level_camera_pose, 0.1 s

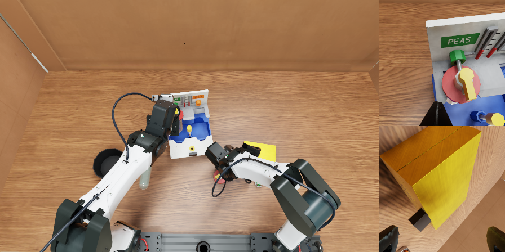R 237 850 304, 65 61 46, 19 -72 67, 79. L -85 721 409, 3 67 75, 100 0 -5, 0. Camera 923, -1 89 46, 100 1 0
R559713326565561546519428567079 L479680352503567575600500495000

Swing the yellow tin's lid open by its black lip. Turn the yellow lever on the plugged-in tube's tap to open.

R560714326565561546519429568079 L479682352503567574600500496000
